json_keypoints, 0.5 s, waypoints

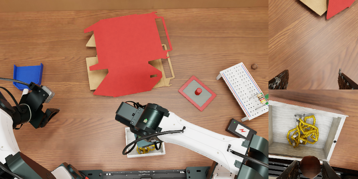R 134 -23 120, -3 -6 -100, 25 -97 5, 24. L 251 325 136, 42 -43 -80, -69 -73 3, 60. Camera 29 36 910, 33 -1 -94, -3 -100 0
{"right": {"points": [137.5, -16.1, 239.5, 128.3, -1.8, 118.7, 139.2, -44.0, 120.8]}, "left": {"points": [200.4, 376.2, 231.4, 223.6, 295.5, 136.9, 278.5, 353.7, 134.5]}}

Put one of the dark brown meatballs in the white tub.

{"right": {"points": [115.6, 10.5, 171.1, 108.4, 25.5, 50.6, 117.3, -13.2, 51.8]}, "left": {"points": [202.8, 375.4, 235.8, 228.5, 292.3, 143.9, 284.9, 349.9, 142.8]}}
